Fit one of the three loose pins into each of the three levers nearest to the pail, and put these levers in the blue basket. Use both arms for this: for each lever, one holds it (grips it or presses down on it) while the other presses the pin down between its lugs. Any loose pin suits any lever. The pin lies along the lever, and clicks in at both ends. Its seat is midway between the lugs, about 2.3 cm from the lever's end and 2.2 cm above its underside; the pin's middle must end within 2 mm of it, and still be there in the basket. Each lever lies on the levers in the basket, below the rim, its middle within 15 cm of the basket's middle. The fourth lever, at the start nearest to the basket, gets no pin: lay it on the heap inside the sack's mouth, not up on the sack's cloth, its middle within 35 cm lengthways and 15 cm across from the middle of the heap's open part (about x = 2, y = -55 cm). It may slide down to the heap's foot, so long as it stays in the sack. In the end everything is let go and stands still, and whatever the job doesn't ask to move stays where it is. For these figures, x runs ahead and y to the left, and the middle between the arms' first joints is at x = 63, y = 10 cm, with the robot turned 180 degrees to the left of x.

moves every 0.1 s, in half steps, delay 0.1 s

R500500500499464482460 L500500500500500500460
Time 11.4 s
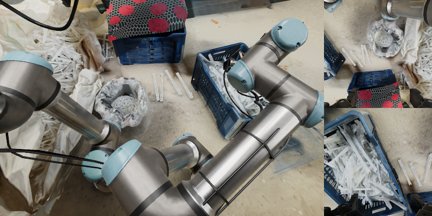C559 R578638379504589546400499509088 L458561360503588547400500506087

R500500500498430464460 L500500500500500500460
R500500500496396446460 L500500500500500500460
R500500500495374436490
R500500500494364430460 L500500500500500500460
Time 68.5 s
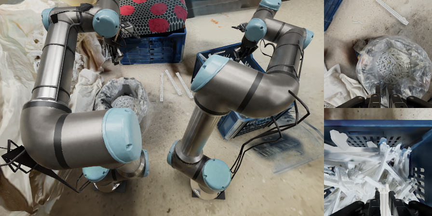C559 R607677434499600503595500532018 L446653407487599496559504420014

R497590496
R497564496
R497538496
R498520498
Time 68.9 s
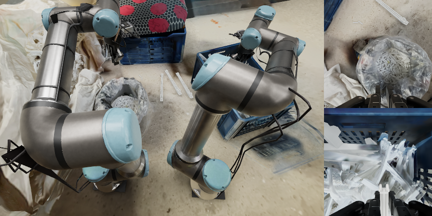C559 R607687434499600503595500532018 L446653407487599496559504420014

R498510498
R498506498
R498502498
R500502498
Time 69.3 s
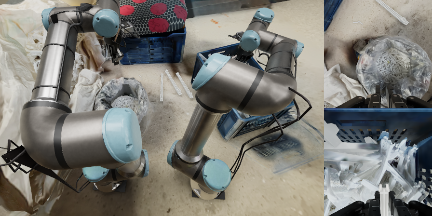C559 R607689434499600503595500532018 L446653407487599496559504420014

hold
R500500500
R500502500
R500504500
R500506500
R500506500
R500508500
R500508500
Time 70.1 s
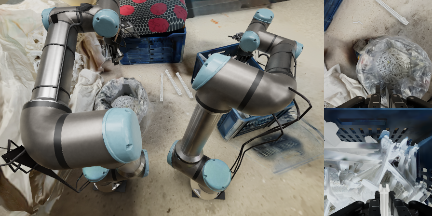C559 R607690433499600503595500532018 L446653407487599496559504420014

R500508500
R500508500
R500508500
R500508500
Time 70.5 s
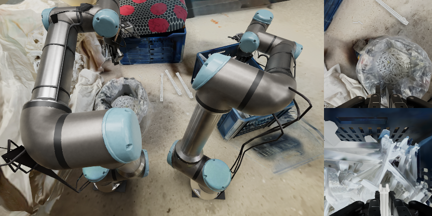C559 R607691433499600503595500532018 L446653407487599496559504420014

R500508500
R500500500
hold
hold
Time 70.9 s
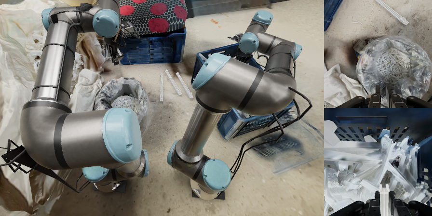C559 R607692433499600503595500532018 L446653407487599496559504420014

hold
hold
hold
R500496502
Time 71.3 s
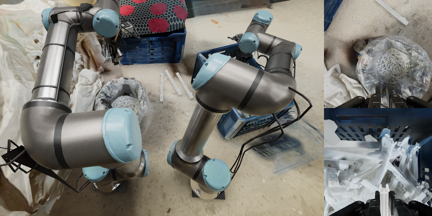C559 R607692433499600503595500532018 L446653407487599496559504420014

hold
hold
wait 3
R500502500500500500514
R500502500500500500512
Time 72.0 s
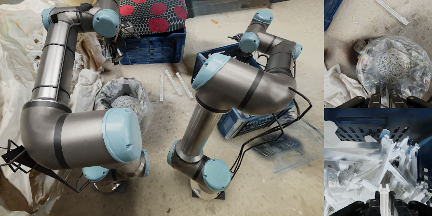C559 R607691433499600503595500532018 L446653407487599496559504420014

R500502500500500500512
R500502500500500500512
R500502500500500500511
hold
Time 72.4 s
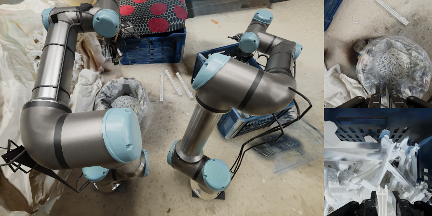C559 R607691433499600503595500532030 L446653407487599496559504420014

hold
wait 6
R500490500
R500482500
R492462499
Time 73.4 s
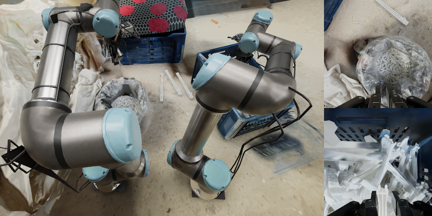C559 R607691433499600503595500532030 L446653407487599496559504420014

R486442502
R462418503500516500500
R438402505498532498500
R418390507496548499500
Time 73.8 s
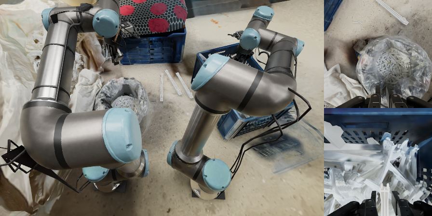C559 R605686433499600502595500531030 L446653407487599496559504420014

R406382507496556499500
R399378506496554499500
R396376507496548499500
R393374505498534498500
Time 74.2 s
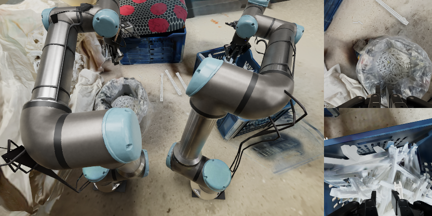C559 R594673434499600501599500510030 L446653407487599496559504420014

R393374505500522498500
R393374505500512500500
R393376505
R393376505
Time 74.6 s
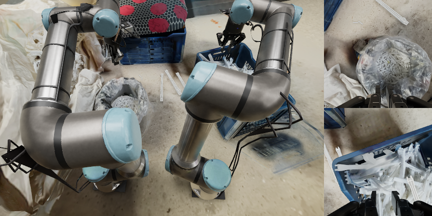C559 R582659435500600500600500499030 L446653407487599496559504420014

R391376505
R418404505
R443434502
R468462502
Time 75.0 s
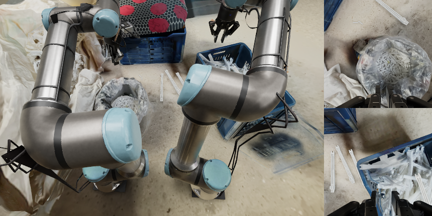C559 R570645436500600500600500498030 L446653407487599496559504420014

R484480501
R492488501
R496494501
R498496500
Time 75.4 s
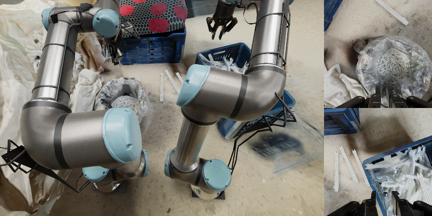C559 R567642436500600500600500498030 L446653407487599496559504420014

hold
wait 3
R493512505
R470544524
R431594545
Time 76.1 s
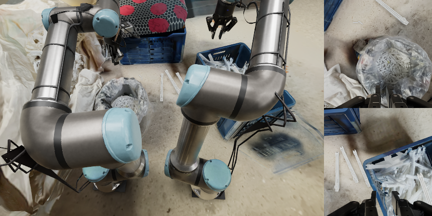C559 R566641436500600500600500498030 L446653407487599496559504420014

R383652564
R334708572
R358676556
R325708545
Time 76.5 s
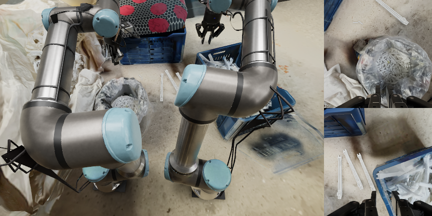C559 R555656443500600500600500498030 L446653407487599496559504420014

R369654528
R336688515
R309714498
R342678492
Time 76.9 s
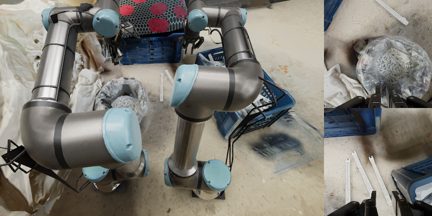C559 R536678448500600500600500498030 L446653407487599496559504420014

R326694472
R330690457
R367648461
R378636455
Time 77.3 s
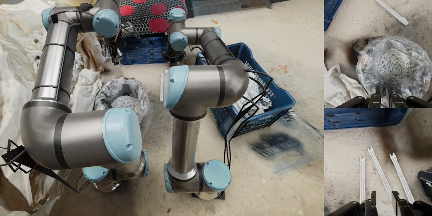C559 R515701446500600500600500498030 L446653407487599496559504420014

R407604460
R437572469
R462546478
R479526487
